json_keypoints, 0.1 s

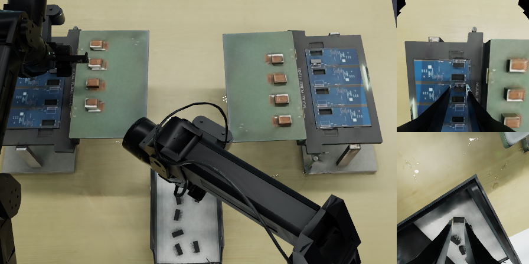R 289 -12 88, 16 -14 -98, -57 -82 3, 19. L 517 267 127, 32 1 -95, 1 -100 -1, 30. Camera 2 -23 958, 41 0 -91, -2 -100 -1
{"right": {"points": [269.6, 5.4, 205.6, 299.8, 4.5, 87.8, 277.6, -27.7, 88.8]}, "left": {"points": [479.4, 265.9, 240.7, 517.4, 242.4, 126.5, 517.2, 292.5, 127.1]}}

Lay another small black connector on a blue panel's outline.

{"right": {"points": [269.6, 4.9, 211.6, 296.7, 0.6, 93.8, 280.5, -23.0, 94.5]}, "left": {"points": [477.9, 264.0, 251.1, 515.9, 240.4, 136.9, 515.6, 290.7, 137.5]}}
